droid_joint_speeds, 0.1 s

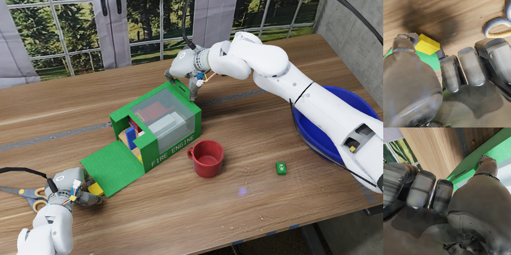R joints -8 -34 -44 -81 -54 16 42, 698 -112 156, 22 -24 -95, -91 -41 -11, 66, tips -65 -125 235, -64 -208 236, -23 -143 136, -2 -144 133, 17 -151 126. L joints 45 61 47 -121 22 43 -7, 519 206 18, 6 -13 -99, 91 41 0, 37, tips -79 140 220, -80 188 221, -45 148 126, -24 150 123, -4 157 116. Camera 39 67 852, 59 -17 -79, -28 -96 0

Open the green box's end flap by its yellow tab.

[0.00, 0.00, 0.00, 0.00, 0.00, 0.00, 0.00, 0.76, 0.000, 0.000, 0.000, 0.000, 0.000, 0.000, 0.000, 0.000, 0.000, 0.000, 0.000, 0.000, 0.000, 0.000, 0.000, -0.01, 0.02, 0.00, 0.04, 0.00, -0.06, 0.02, 0.47, -0.005, -0.010, 0.002, 0.000, 0.000, 0.000, 0.000, 0.000, 0.000, 0.000, 0.000, 0.000, 0.000, 0.000, 0.000]
